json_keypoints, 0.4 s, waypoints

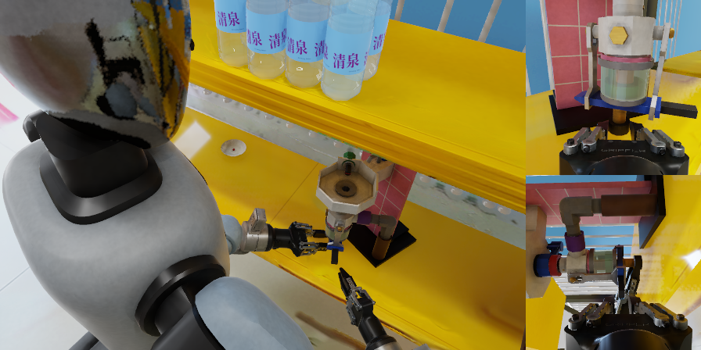R 396 -67 70, 32 95 1, -1 1 -100, 19. L 467 32 33, 84 -47 -26, -49 -87 0, 30. Camera -61 -361 924, 42 56 -71, 80 -60 0
{"right": {"points": [358.2, -180.3, 68.7, 396.7, -66.8, 89.3, 396.1, -66.4, 49.8]}, "left": {"points": [366.0, 88.6, 64.3, 454.7, 9.9, 33.2, 479.3, 53.4, 33.4]}}

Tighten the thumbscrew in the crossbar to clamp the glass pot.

{"right": {"points": [358.0, -180.3, 68.5, 396.5, -66.8, 89.3, 396.0, -66.3, 49.5]}, "left": {"points": [353.6, 61.3, 64.5, 458.8, 7.9, 33.4, 471.1, 50.1, 33.5]}}
